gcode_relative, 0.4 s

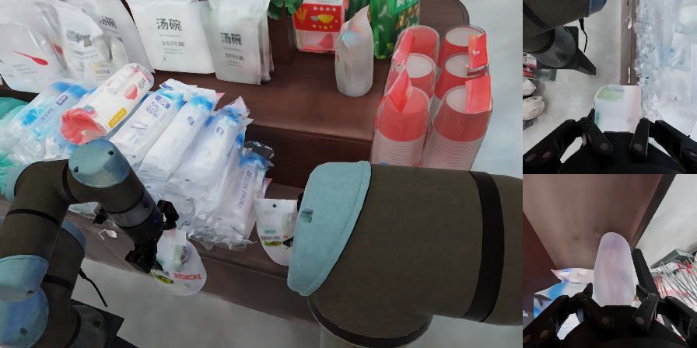R 401 -17 155, -13 69 -71, -98 -19 0, 88. L 214 188 288, 0 0 -100, 100 0 0, 73. Camera -16 -232 980, 54 32 -78, 33 -93 -16

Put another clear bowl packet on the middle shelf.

T1 G91 G1 X-0.3 Y1.0 Z-0.7 A0.1 B-0.1 C-0.1 S34.9
T2 G91 G1 X0.0 Y0.0 Z0.0 A0.0 B0.0 C0.0 S34.9
